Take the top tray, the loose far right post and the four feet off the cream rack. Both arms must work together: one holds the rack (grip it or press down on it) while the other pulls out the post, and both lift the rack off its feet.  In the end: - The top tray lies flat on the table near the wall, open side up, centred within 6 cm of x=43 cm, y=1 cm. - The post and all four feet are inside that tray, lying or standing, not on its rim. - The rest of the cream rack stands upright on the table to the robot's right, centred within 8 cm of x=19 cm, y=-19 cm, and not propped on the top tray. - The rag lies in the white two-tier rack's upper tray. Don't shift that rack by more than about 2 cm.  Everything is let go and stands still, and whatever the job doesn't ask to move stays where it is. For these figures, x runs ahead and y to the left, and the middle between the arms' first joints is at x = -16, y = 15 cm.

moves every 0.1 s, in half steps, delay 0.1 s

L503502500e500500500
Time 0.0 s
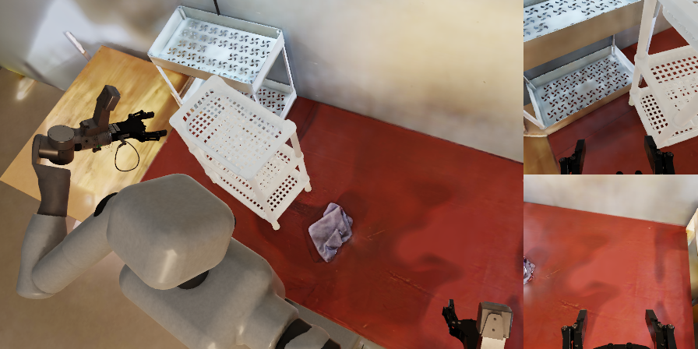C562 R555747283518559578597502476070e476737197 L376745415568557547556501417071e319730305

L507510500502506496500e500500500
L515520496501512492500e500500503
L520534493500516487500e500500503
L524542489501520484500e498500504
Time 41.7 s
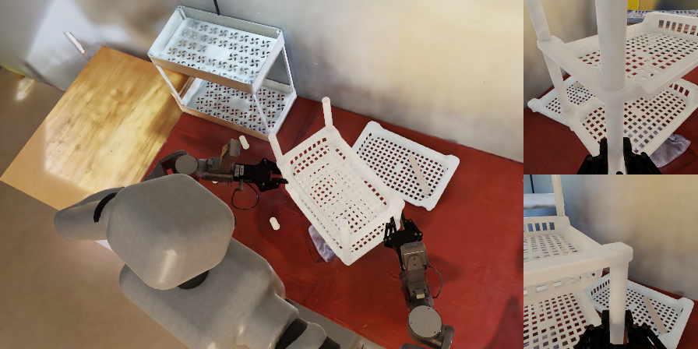C562 R528767342492509599600500508017e498743206 L464767374596526491491499400017e325744344

R526502478 L526504485500504500490
R525502479502504499490 L525504487
R521502482 L522504489500504500490
R523504481500504500490 L523504488
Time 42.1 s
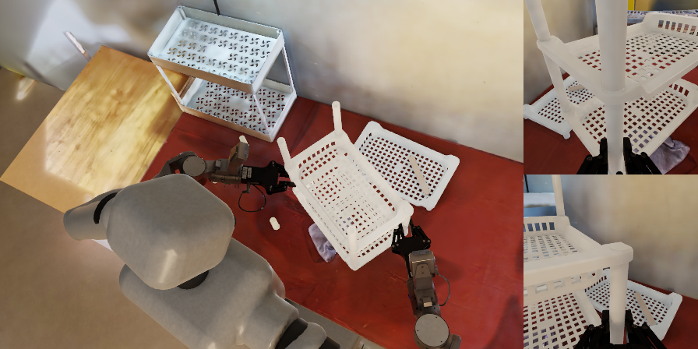C562 R533767338494508599600499506017e497742204 L469768371596526489489499401017e329747346

R525502479500506500490 L525504487502504499490
R526502478 L526504485
R525504477501504502490 L526504485500504500490
R525504477500504500490 L526504485
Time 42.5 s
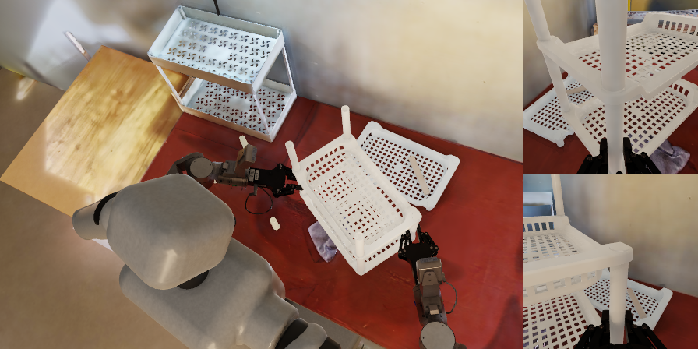C562 R537768334496509600600499504017e496741203 L474768368596526487486500401017e333751347

R525502477500506500490 L525504487500504500490
R526502478 L526502485
R523502481 L523502488501504502490
R523502481500504500490 L522504486
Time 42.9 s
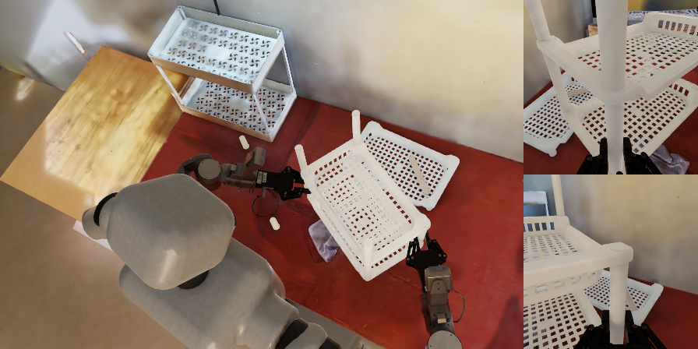C562 R541768330499509600600500501017e495740202 L478769366595526484484500401017e337754348

R522502479 L522504486500504500490
R523504478500506500490 L525506484
R525502477500506500490 L526504485500504500490
R525502477 L525504484
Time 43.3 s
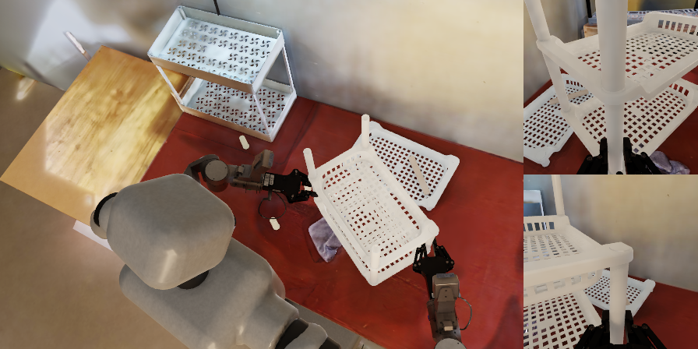C562 R545769326501509600600500499017e494739201 L483769363595526482482500402017e342757349

R525502477502504499490 L525504484500504500490
R525502477502506499490 L525504484
R522502479 L522504486500504500490
R522502479 L522504486
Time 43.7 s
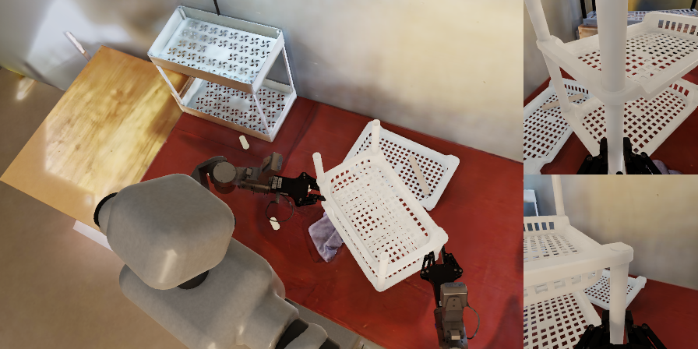C562 R549770322503509600600499497017e493738201 L488770360595526480480499402017e346760350

R522502476501504502490 L524504485500504500490
R524502475500506500490 L525504484
R524502475 L525504484502504499490
R524502475500504500490 L525504484
